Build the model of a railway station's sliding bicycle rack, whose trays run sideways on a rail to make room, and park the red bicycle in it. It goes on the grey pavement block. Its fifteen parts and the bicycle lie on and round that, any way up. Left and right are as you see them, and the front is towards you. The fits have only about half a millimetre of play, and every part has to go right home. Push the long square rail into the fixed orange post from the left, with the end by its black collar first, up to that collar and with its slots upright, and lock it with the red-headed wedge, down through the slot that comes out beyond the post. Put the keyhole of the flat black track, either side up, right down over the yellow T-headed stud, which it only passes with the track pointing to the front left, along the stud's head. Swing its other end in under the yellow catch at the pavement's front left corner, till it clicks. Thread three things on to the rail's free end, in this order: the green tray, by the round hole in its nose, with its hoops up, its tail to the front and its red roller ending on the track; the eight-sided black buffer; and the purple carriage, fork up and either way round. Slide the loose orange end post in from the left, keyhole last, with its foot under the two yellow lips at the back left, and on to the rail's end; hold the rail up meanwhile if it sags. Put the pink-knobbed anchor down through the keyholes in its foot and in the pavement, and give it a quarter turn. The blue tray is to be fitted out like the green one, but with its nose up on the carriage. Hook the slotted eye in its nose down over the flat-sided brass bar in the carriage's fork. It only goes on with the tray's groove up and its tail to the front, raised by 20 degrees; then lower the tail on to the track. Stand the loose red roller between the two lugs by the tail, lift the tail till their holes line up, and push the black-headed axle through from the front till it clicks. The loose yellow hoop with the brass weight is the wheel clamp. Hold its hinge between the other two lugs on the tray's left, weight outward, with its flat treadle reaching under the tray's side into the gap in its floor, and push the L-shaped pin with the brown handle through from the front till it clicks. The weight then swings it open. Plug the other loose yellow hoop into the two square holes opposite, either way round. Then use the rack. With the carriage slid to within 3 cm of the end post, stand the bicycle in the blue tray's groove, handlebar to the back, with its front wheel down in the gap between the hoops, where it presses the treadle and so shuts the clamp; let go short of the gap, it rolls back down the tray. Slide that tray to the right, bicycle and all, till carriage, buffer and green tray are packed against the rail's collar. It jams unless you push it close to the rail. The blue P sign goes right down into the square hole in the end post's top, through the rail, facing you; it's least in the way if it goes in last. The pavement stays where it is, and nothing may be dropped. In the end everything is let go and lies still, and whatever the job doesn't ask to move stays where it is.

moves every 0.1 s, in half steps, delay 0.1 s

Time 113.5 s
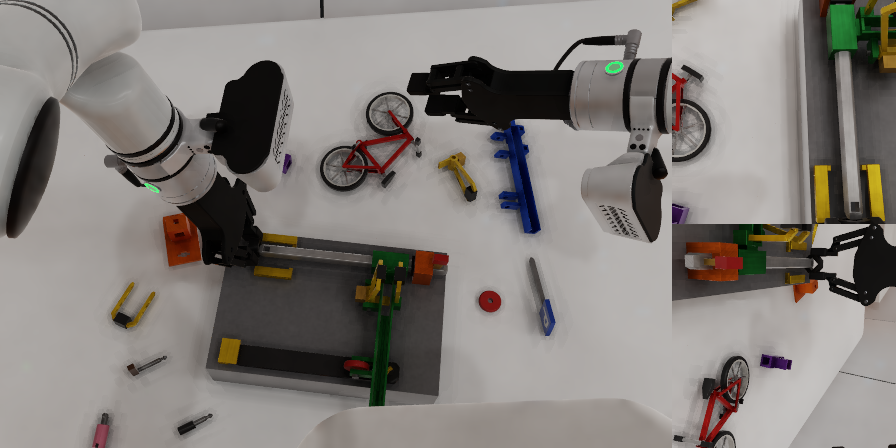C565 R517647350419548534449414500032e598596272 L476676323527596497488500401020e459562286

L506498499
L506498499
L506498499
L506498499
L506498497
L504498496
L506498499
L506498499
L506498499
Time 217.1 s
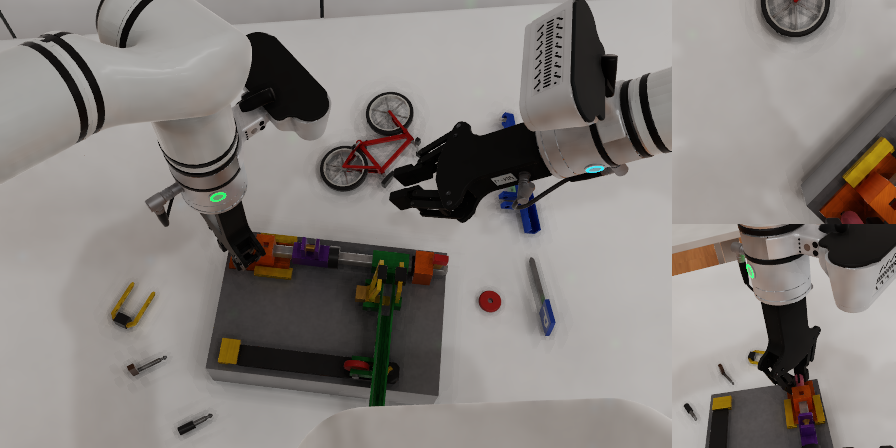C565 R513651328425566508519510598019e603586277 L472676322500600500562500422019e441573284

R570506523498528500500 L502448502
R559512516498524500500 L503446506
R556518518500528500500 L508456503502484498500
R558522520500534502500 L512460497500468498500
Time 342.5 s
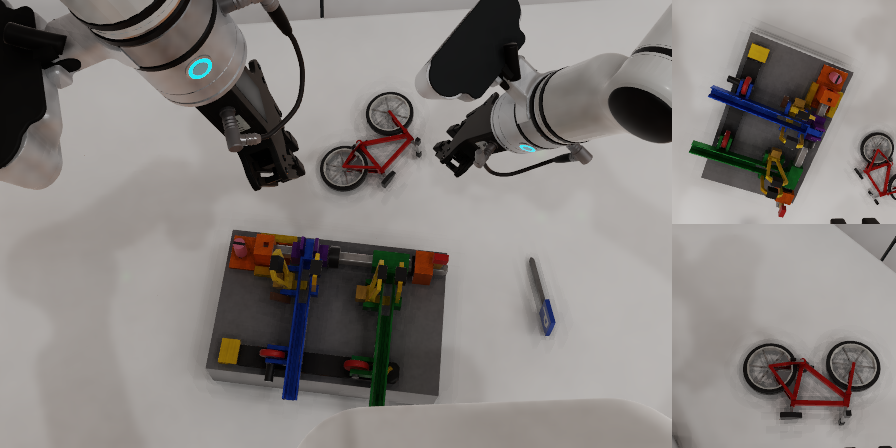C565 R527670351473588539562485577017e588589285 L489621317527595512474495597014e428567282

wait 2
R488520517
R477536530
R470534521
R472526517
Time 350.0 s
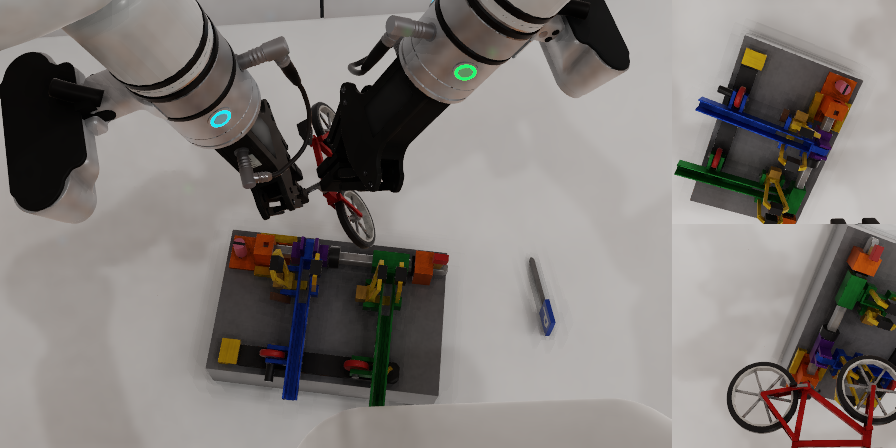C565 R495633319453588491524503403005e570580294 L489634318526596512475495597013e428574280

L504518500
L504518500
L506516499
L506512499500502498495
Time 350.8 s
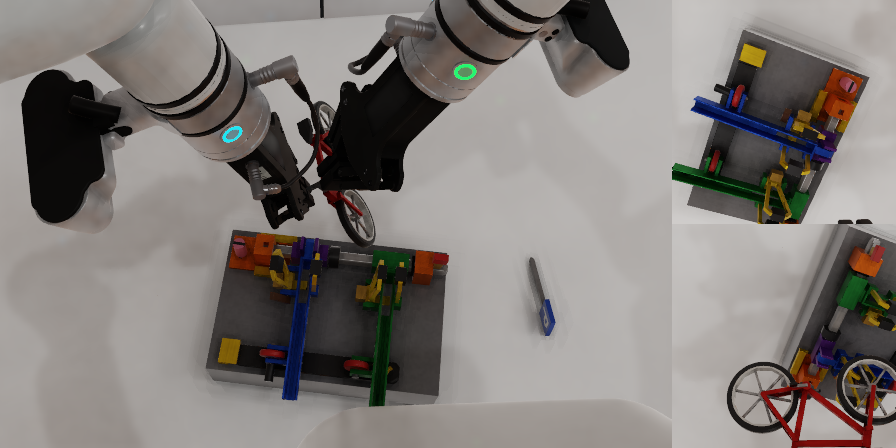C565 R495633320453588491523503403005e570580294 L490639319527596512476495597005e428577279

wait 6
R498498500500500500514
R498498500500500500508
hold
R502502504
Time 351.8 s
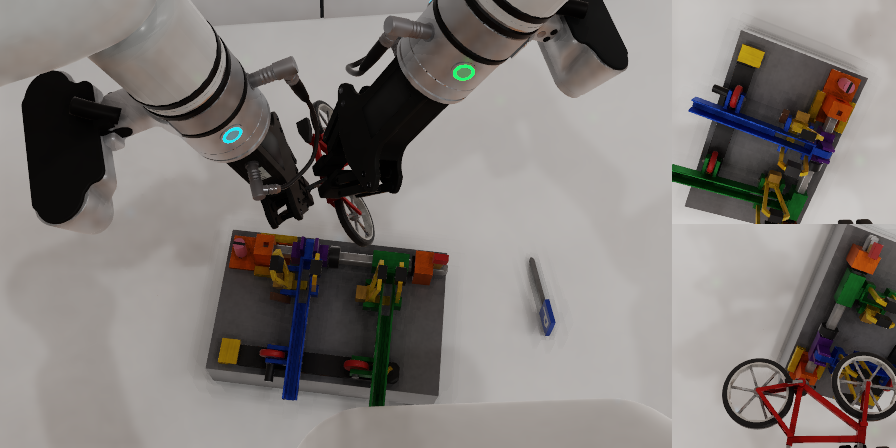C565 R495633319453588490524503403013e570580294 L490639319527596512475494597005e428577279

R502502504
hold
R516474504
R529448507
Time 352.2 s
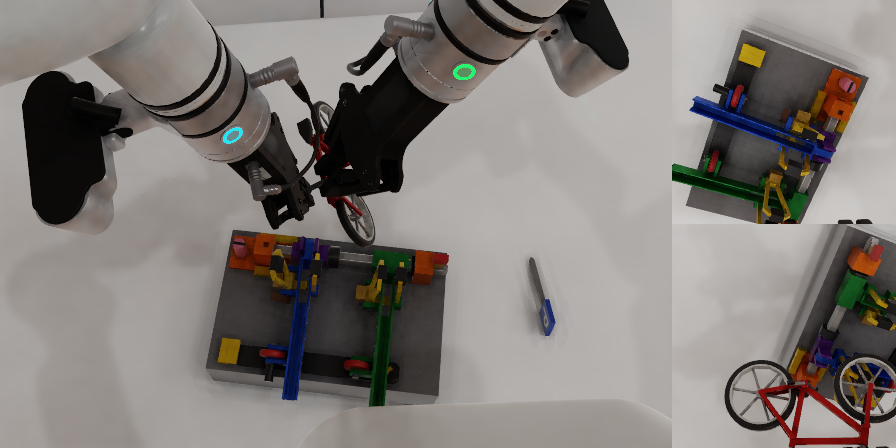C565 R496632319453588490524502403013e571579294 L490639319527595512476495597005e428577279

R525456511
R519472494508488503500
R519474476511476507500
R517498468513472507500 L499472512510512503496
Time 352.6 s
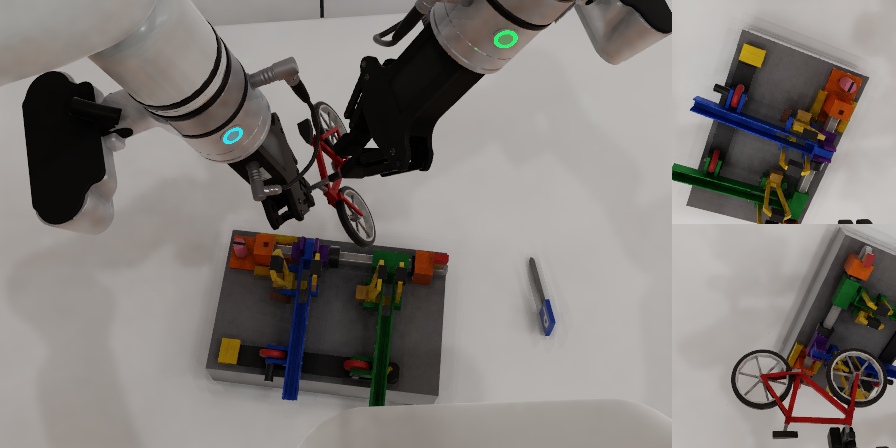C565 R500624318452587491530506405013e573576294 L490639319527595512476495597005e428577280

R513522467515470508500 L498444522519524506496
R506522477510482505500 L498452522516516504496
R505526474509482507500 L496458522516516506496
R503536466515472510500 L496452524521526508496
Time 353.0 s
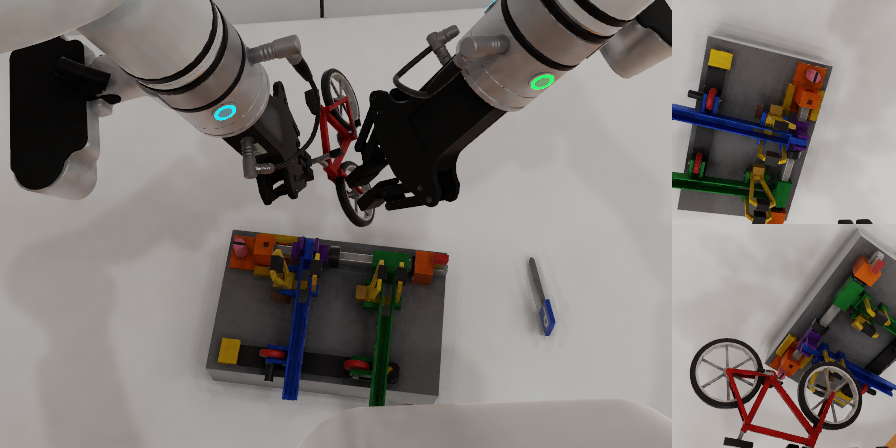C565 R502627312449585490548519414013e579582291 L490631322526595518490484598005e428572281

R508548459515468508500 L497446530525530511496
R506550460517468508500 L495454530525528511496
R506550460517470510500 L497460530525528511496
R508550461515470510500 L495464530525528511496
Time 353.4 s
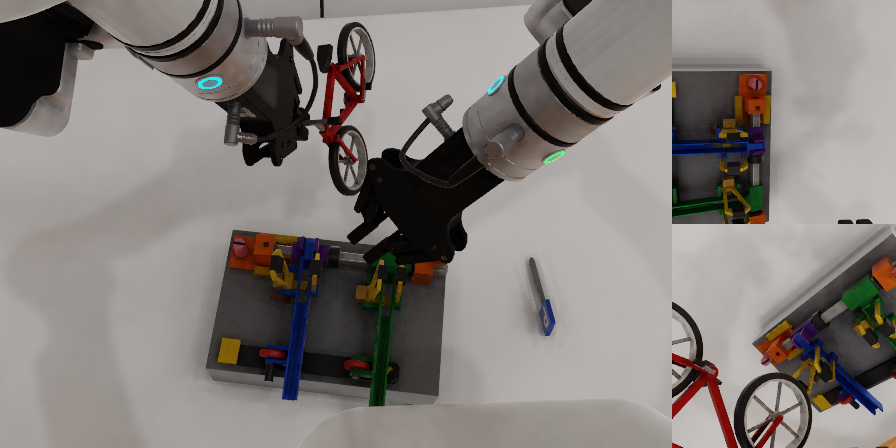C565 R503635305446584488564531430013e584590286 L490623327525593528511469594005e427567281

R508550461517470510500 L495466530525528513496
R506550460517470510500 L495470528525528515496
R506556458517472510500 L497472526523528514496
R506560460517472510500 L497474526523528514496
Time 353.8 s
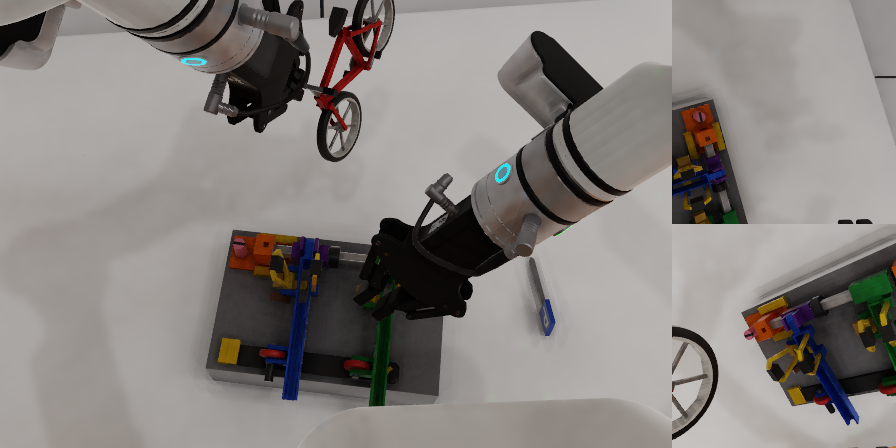C565 R504647296443581487576546455013e589599276 L490616333523589539537455581005e426564281

R506564462515474510500 L496476524521524512496
R505566468513478509500 L496480518517522512496
R505560474509484507500 L494484516515518510496
R503532486504494502500 L496484518517520512496
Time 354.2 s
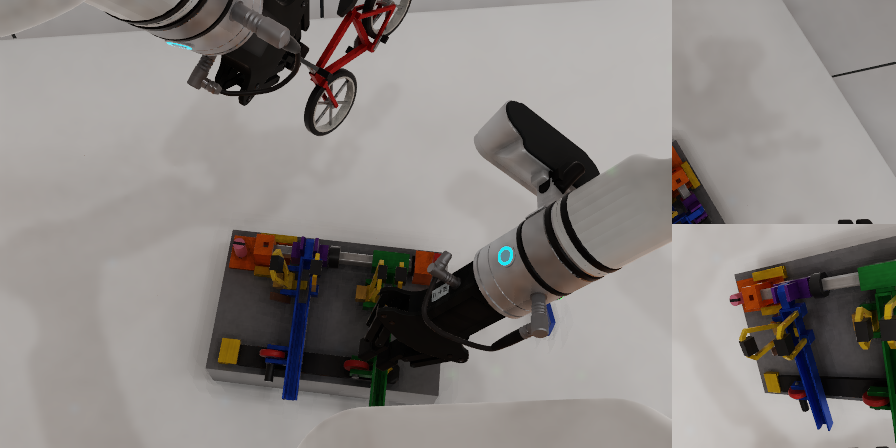C565 R505658290441579485580554473013e591604268 L489613336523586545552450569005e425562281

R500508496e508498499 L496484518518524516496
Re508494503 L496482518520526518496
L496480518520528518496
L496484518520528520496
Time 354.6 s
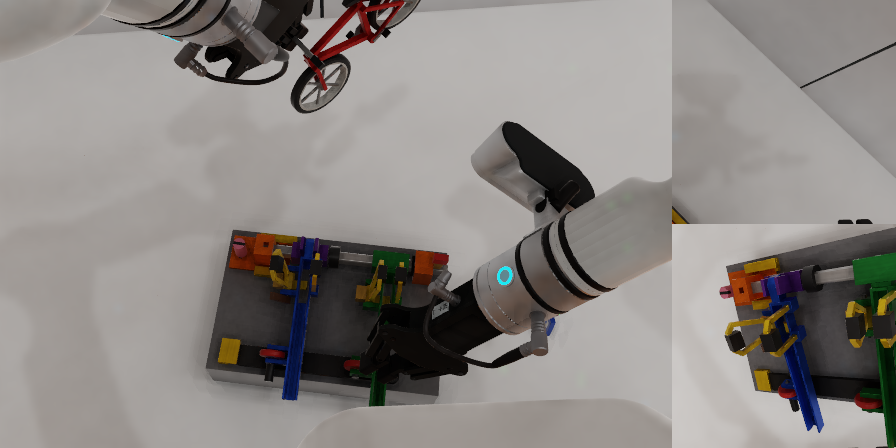C565 R505661289440579485579555475013e592605266 L489610339523583552569449551005e424561281

L496486516518528520496
L497488512516528520496
L497488512518526520496
L497490508516528520496
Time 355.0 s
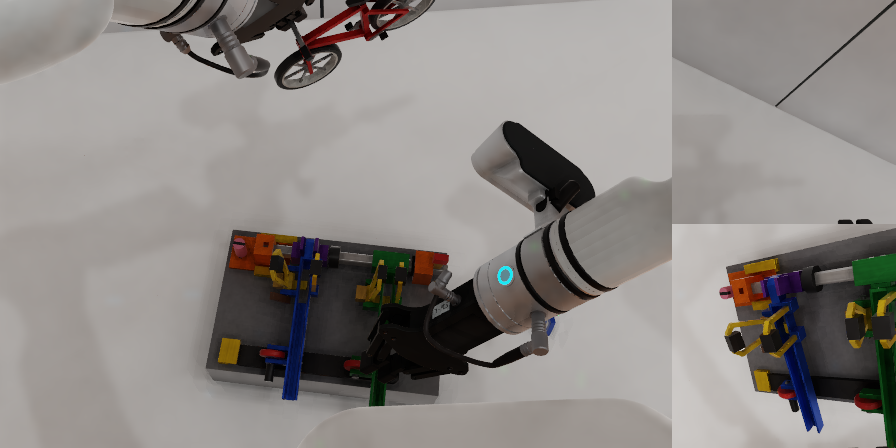C565 R505661289440579485580555475013e592605266 L489608342522579558587457525005e422559280

L497492506514528522496
L495496506514526522496
L498496504514528522496
L498496502512528521496
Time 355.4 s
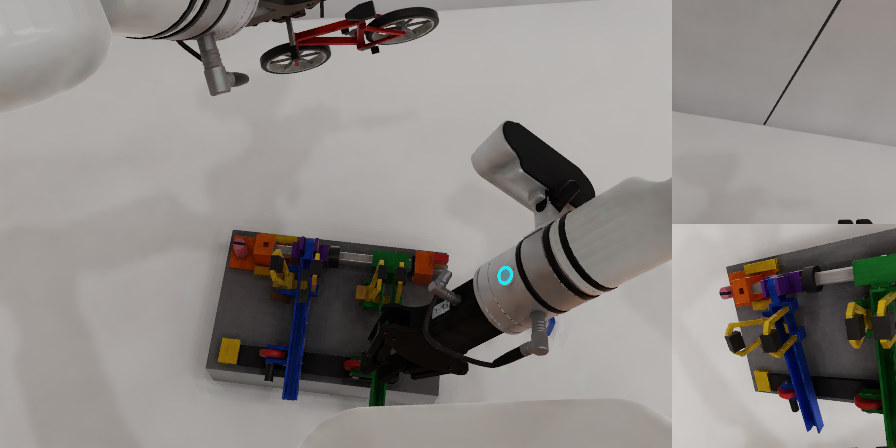C565 R505661289440579485580555475013e593605266 L489607342523577560595468504005e421558279

L496500500510528523496
L498502496510530523496
L501502494508530521496
L501504492506530521496
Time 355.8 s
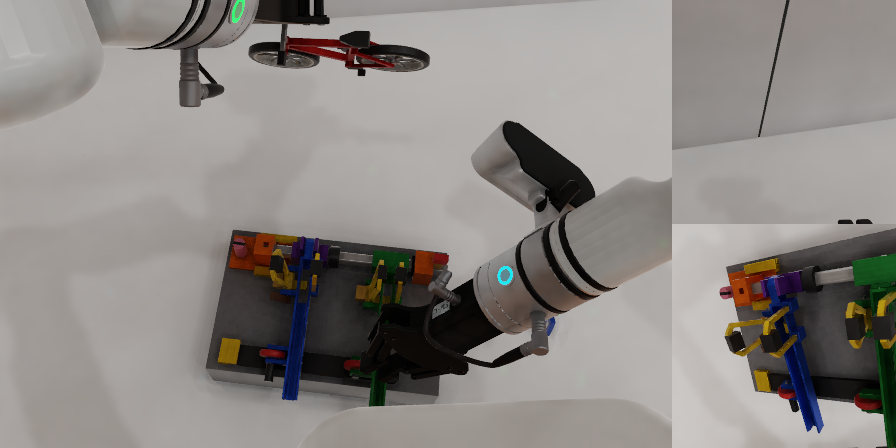C565 R505661289440579485580555475013e593605266 L489608341524576560597485481005e420556279

L499506490506528523496
L499508486504528521496
L502508484504532521496
L500512482502532520496
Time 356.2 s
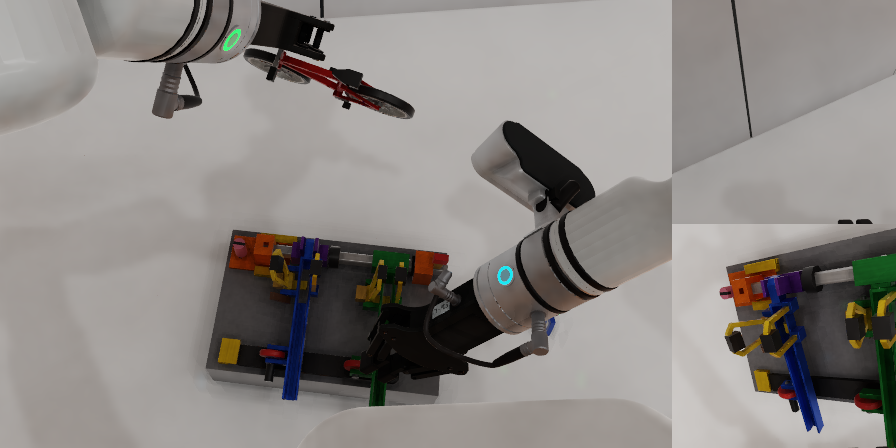C565 R505661289440579485580555475013e593605266 L490610338525578557591501458005e419555278

L498516480500530520496
L500518476498530518496
L500518476498532518496
L501520474498532518496
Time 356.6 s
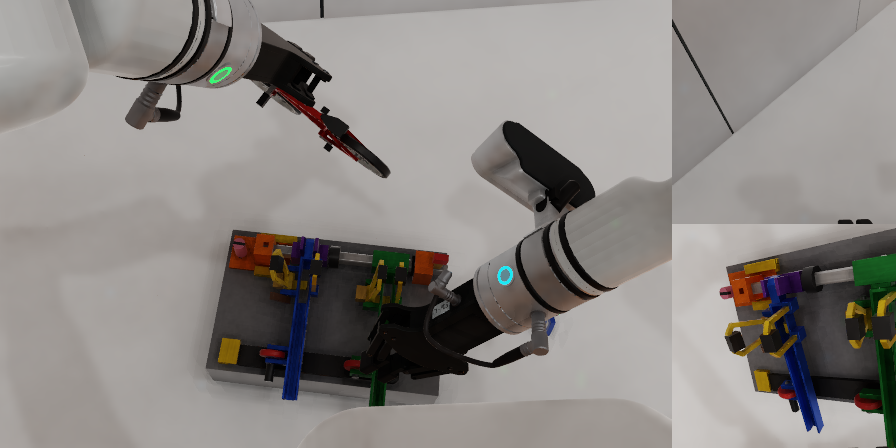C565 R505661289440579485580555475013e593605266 L491613333527582550577514437005e418554278

L499524472496532516496e498488498
L501526468494532516496e496490498
L501524470495532514496
L503528466495534514496
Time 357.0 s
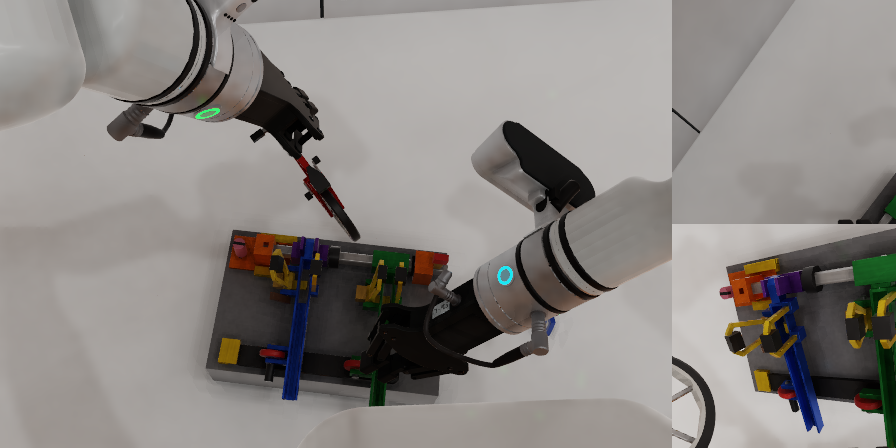C565 R505661289440579485580555475013e593605266 L491619326528587540553520418005e418553277

L504534462493534511496
L504538458491534509496
L503540456489534509496
L505546454489534509496
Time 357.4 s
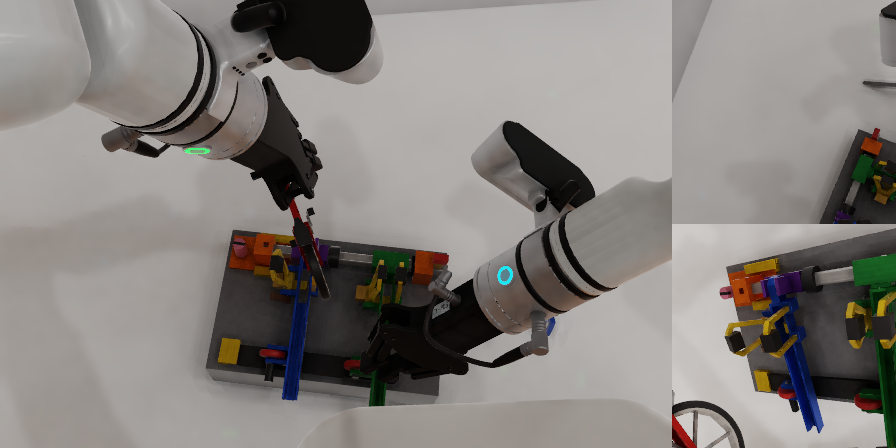C565 R505661289440579485580555475013e593605266 L492626318530591529531519407005e418555277

L505548454489534507496
L505556456489532505496
L504558462492528503496
L503548468494520503496
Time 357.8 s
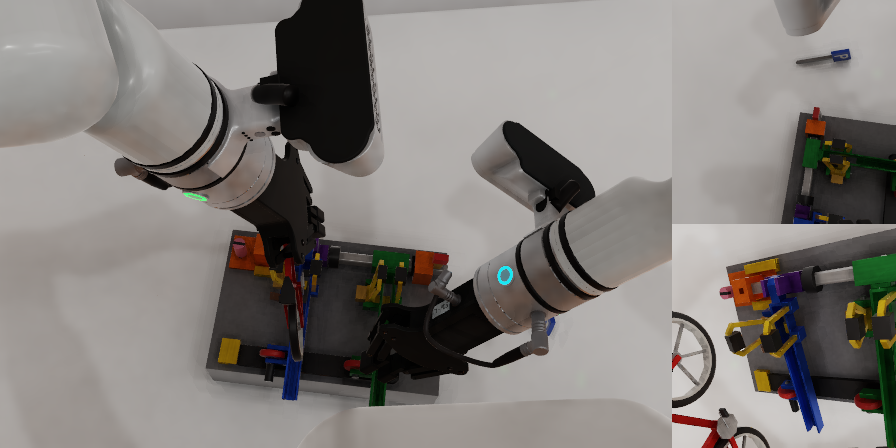C565 R505661289440579485580555475013e593605266 L493636309530594515505514401005e419560278

L502540478494514501496
L503536488496512500496
L501534490496510500496
L501528490498508500496
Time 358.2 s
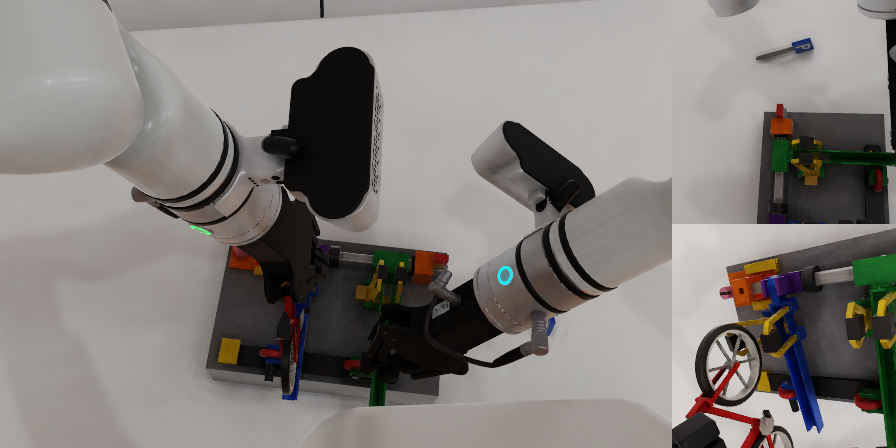C565 R505661289440579485580555475013e593605266 L494644305531595508493511401005e419565278

L501524492498506502496
L501518494
L500512498498502500496
L500510504
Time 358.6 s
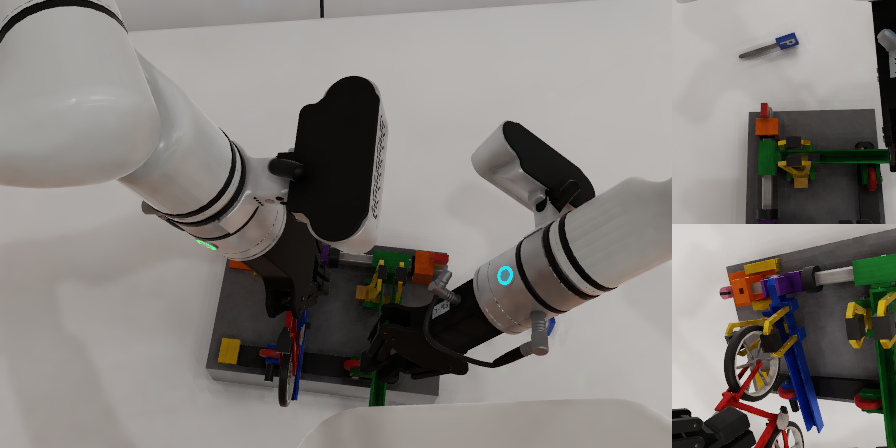C565 R505661289440579485580555475013e593605266 L494648304531595505489509401005e420568278

L497512506
L499514506
L499510506
L500506504
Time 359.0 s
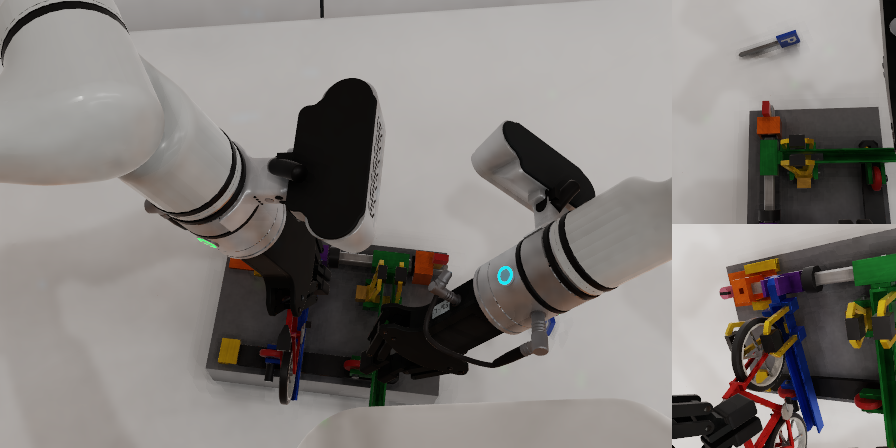C565 R505661289440579485580555475013e593605266 L494651305531595505489509401005e420569278

L500504504
hold
hold
hold
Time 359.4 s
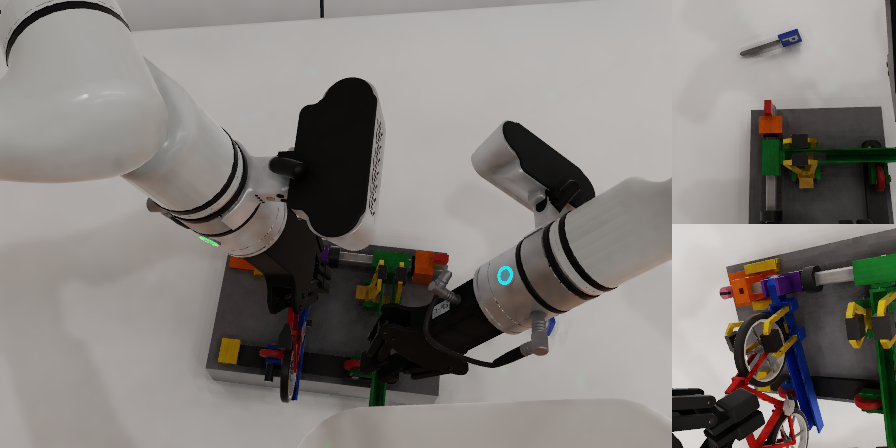C565 R505661289440579485580555475013e593605266 L494651305531595505489509401005e421569278

hold
L500502500
L500504500500500502496
L500506500
L500506500500500502496
L500504502
L502504502502500502496
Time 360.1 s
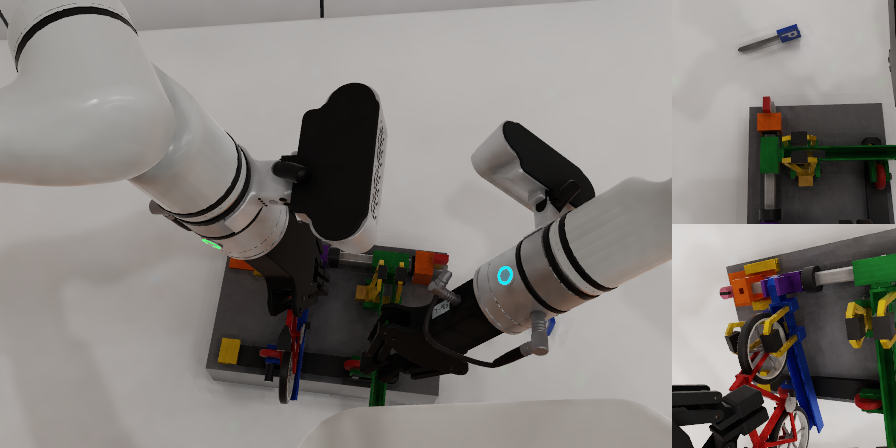C565 R505661289440579485580555475013e593605266 L494652305530595505489508401005e421570278

L502506502
L504506500500500504496
L504504500
L502504500
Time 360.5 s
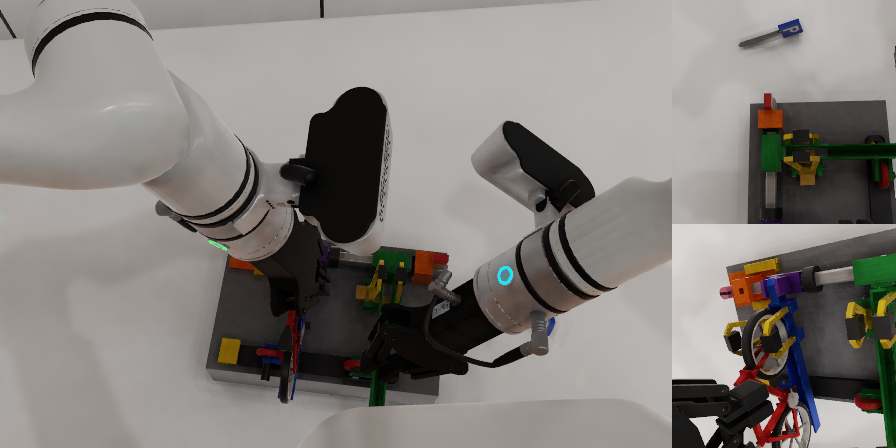C565 R505661289440579485580555475013e593605266 L494654305528596505489508401005e423570279

L500506500502500502496
L502504500
L504504498500500502496
L504502500500500504495
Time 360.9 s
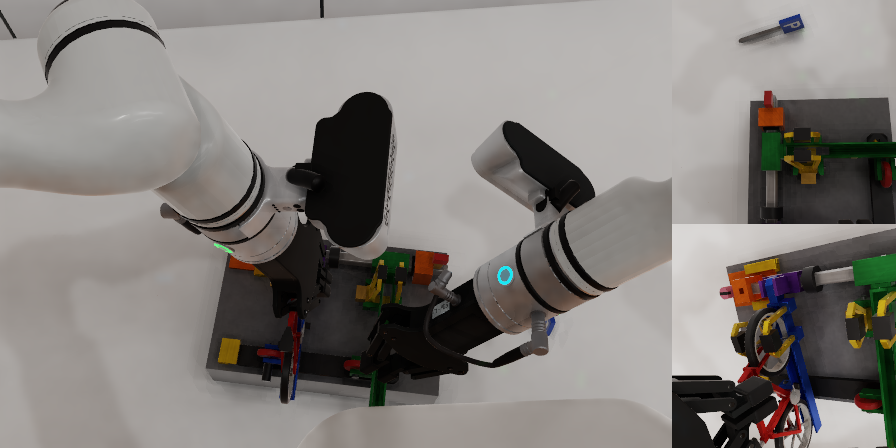C565 R505661289440579485580555475013e593605266 L495655305527596505489509401005e424570279

L502502500
L502502502
L502504500502500502496
L502504500
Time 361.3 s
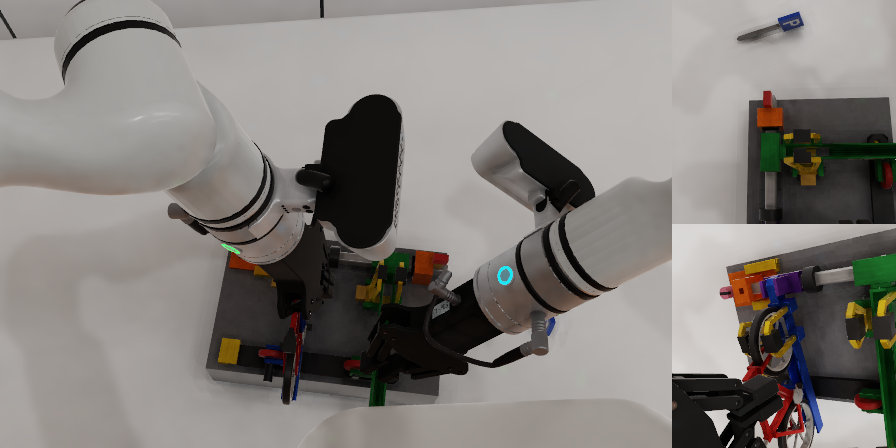C565 R505661289440579485580555475013e593605266 L495655306525597506490509401005e425570280

hold
hold
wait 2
R526486503 L502500500500500502514
R554474506 L500500500500500502510
